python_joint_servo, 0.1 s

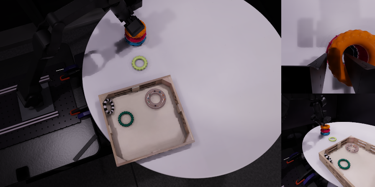R joints 16 130 131 -72 0 0, 493 143 81, 32 9 -94, 27 -96 0, 24. Camera 340 -409 899, 10 28 -95, 94 -33 0
arm.servo_j([0.284, 2.269, 2.293, -1.252, 0.004, 0.005])
arm.gripper.move(0.024)

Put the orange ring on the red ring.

arm.servo_j([0.286, 2.263, 2.276, -1.238, 0.004, 0.006])
arm.gripper.move(0.000)
